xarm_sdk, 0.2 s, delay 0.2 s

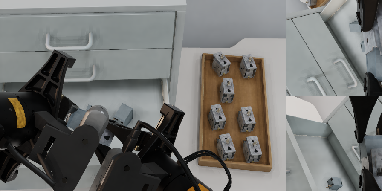R 292 34 285, 74 63 -25, 60 -44 67, 26. L 320 90 297, 58 -31 -76, -60 47 -65, 19. Camera -1 -3 765, 60 -1 -80, -1 -100 1
right.set_servo_cartesian([292.3, 34.1, 285.1, 110.7, -44.2, 115.7])
right.set_gripper_position(218)
left.set_servo_cartesian([320.1, 89.7, 296.6, -139.5, 5.1, -124.0])
left.set_gripper_position(165)

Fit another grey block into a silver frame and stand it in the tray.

right.set_servo_cartesian([292.2, 34.1, 285.5, 110.3, -44.3, 116.0])
right.set_gripper_position(0)
left.set_servo_cartesian([313.7, 89.6, 303.1, -138.5, 4.5, -124.1])
left.set_gripper_position(0)
